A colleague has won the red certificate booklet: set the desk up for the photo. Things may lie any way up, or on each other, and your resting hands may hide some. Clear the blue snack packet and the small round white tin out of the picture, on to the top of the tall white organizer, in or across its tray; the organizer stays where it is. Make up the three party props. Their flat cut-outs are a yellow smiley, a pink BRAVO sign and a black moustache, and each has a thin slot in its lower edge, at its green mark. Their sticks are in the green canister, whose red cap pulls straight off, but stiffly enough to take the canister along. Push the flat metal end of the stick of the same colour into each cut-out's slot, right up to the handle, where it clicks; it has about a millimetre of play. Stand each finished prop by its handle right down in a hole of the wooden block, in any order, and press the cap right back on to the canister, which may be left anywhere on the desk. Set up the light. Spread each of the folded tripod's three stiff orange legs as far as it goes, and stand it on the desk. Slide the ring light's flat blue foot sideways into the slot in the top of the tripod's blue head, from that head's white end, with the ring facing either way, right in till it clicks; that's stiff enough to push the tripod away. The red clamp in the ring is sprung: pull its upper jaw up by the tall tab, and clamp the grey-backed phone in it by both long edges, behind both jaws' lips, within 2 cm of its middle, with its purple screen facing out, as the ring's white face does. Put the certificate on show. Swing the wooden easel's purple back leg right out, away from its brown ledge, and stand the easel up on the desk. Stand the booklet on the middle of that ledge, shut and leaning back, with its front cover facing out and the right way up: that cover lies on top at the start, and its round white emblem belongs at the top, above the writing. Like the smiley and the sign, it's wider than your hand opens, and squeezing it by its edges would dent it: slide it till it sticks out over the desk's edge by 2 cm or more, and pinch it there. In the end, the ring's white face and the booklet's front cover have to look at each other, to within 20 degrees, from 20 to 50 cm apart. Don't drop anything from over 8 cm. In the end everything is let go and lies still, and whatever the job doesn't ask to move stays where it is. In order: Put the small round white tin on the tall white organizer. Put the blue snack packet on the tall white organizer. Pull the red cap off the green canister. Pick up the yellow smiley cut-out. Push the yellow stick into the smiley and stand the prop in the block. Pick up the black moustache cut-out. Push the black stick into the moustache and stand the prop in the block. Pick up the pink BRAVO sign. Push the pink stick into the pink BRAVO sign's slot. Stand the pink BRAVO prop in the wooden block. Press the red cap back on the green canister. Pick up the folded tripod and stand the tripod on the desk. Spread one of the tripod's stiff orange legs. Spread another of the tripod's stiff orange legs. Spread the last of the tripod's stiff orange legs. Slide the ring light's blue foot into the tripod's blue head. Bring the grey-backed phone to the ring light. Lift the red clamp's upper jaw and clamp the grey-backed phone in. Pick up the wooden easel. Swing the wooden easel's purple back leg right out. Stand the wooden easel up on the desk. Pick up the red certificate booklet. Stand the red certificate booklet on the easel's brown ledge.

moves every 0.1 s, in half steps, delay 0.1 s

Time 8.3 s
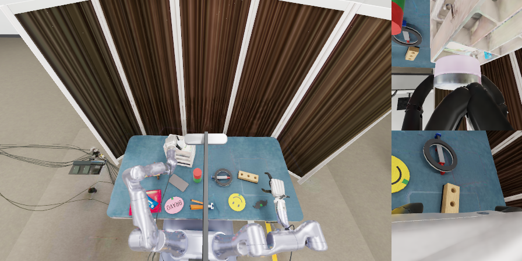C552 R612766351446564555518445581096e624704266 L470746411567569528466494594059e435670322

L554506530491480495490
L549520520493484496490
L538526521494482497490
L533524511494490497490
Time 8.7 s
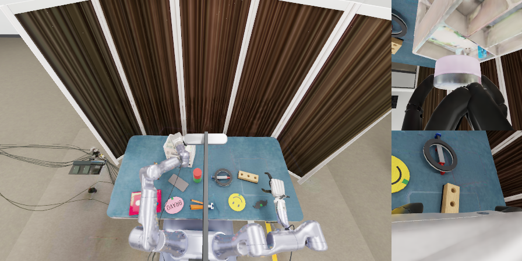C552 R612766351446564555518445581096e624704266 L478748417563570535452500588059e450676326

L519528503
L503528503
L501528501
L499524501
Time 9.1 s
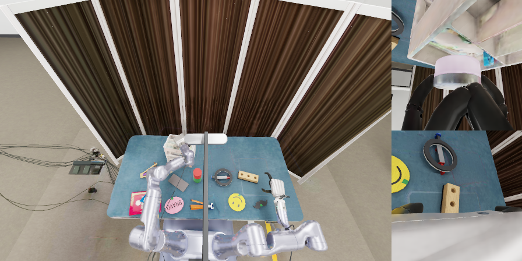C552 R612766351446564555518445581096e624704266 L482753418563569535450502586059e456681327

L499518501
L497512500
L497510500
L499512501
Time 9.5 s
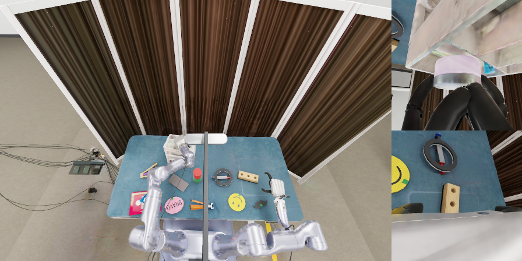C552 R612766351446564555518445581096e624704266 L482756418563569535450502586059e456683327

L499516501
L497516500
L497510500500498500515
L497506500500498500515
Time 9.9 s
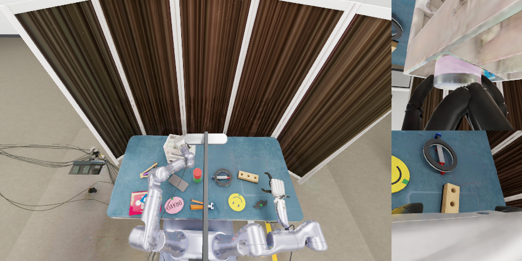C552 R612766351446564555518445581096e624704266 L482759418563569535449502586059e456685328

L499502501500500500511
L499500501500500500505
hold
hold
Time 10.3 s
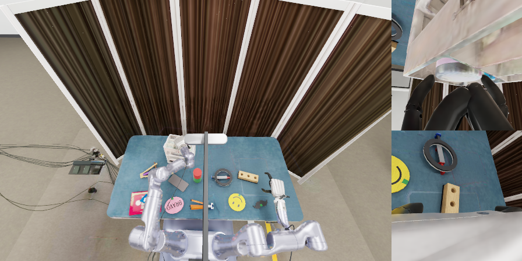C552 R612766351446564555518445581096e624704266 L482759418563569535449502586063e456685328

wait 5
L481480488
L459458477
L440454471502506507500
L436464469502512510500
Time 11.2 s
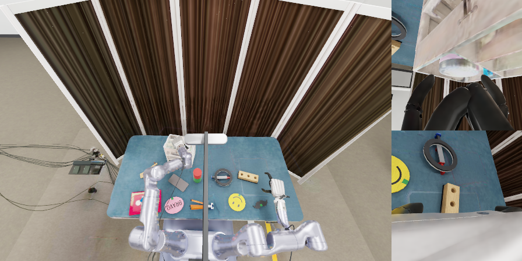C552 R612766351446564555518445581096e624704266 L477755415563570534450503587063e451680327

L450482474500510508500
L449490473502514510506
L444498463501522514506
L436500461501520517500
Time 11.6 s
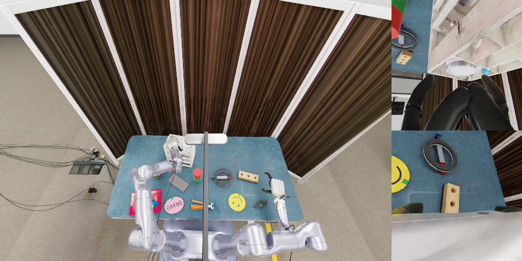C552 R612766351446564555518445581096e624704266 L468752408561574528460499592065e439672323

L438500461502518515505
L441506458501522517505
L441508458499520516500
L442510456499518516505
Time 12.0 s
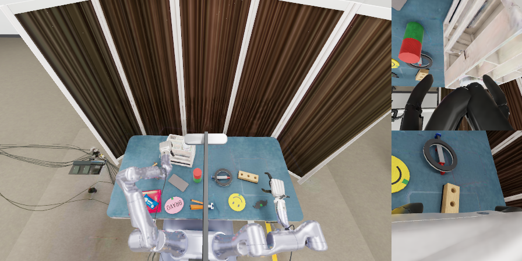C552 R612766351446564555518445581096e624704266 L456753400556581520475494597068e428668318

L444516452500520518505
L445520451500518518500
L449526449498516517506
L452528449498518517505
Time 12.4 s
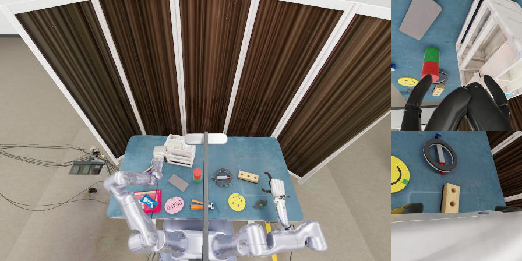C552 R612766351446564555518445581096e624704266 L446756391548587512489492599071e418666313

L453530447498518517500
L468520466499510513500
L473524465499508510505
L471530455501514514505
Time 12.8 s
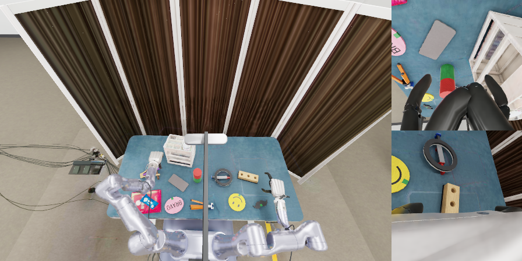C552 R612766351446564555518445581096e624704266 L438761382539592507501492600073e412668309

L460544443497516516500
L474530460498510511500
L477532460499510510500
L478538453499514513500
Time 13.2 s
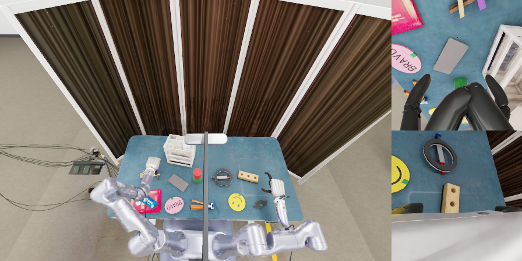C552 R612766351446564555518445581096e624704266 L432767374531595504511492599075e407671306

L467550441496514513500
L481532461498510509500
L481534461499510507505
L482540454500514508505
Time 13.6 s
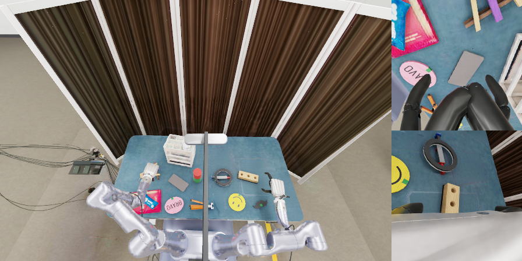C552 R612766351446564555518445581096e624704266 L428774366523597502521494598075e402677303

L474554442498512511500
L484534464499508507500
L487536464500510506500
L482542457502514510500
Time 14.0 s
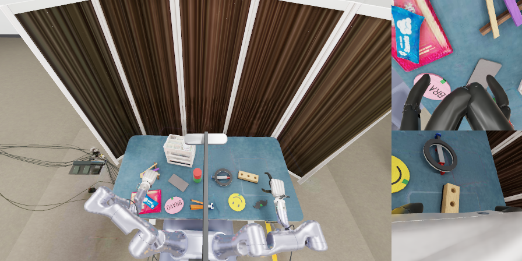C552 R612766351446564555518445581096e624704266 L424782357517599500530495595077e398684300

L480556442498512509500
L488536462499508504500
L488538462500510506500
L483544456502514510500
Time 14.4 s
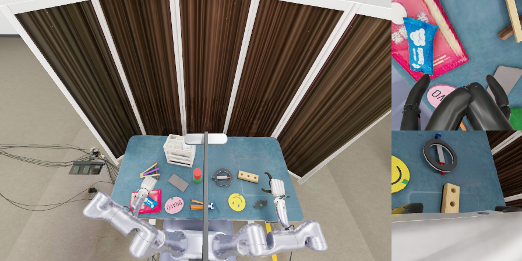C552 R612766351446564555518445581096e624704266 L421790349511599500538496592077e394692297

L482552446498512509500
L488536462499508504500
L490530469499508504500
L491528471500508506500
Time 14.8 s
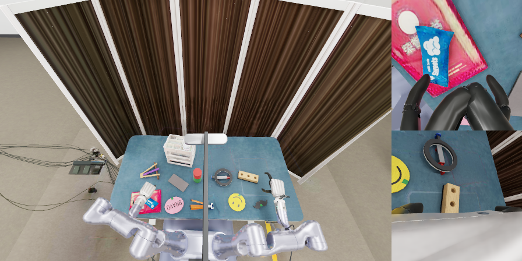C552 R612766351446564555518445581096e624704266 L417798341505600500545498589077e392699293

L493526472499506504500
L494522476500506503500
L495516482
L496514483499504501500
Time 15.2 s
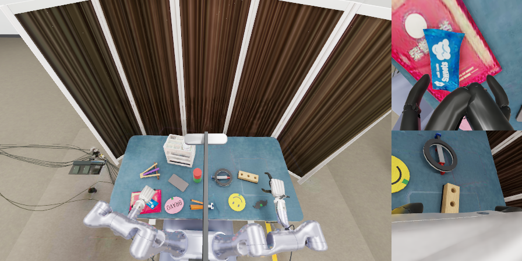C552 R612766351446564555518445581096e624704266 L416802337502600500549499587077e391703291

L498512487
L497512489500504503500
L498512487
L498510487
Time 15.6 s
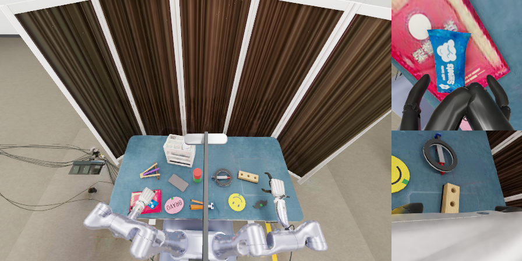C552 R612766351446564555518445581096e624704266 L415805334501600500552499586077e391705290

L498508490499502501500
L500506494
L500504497
hold
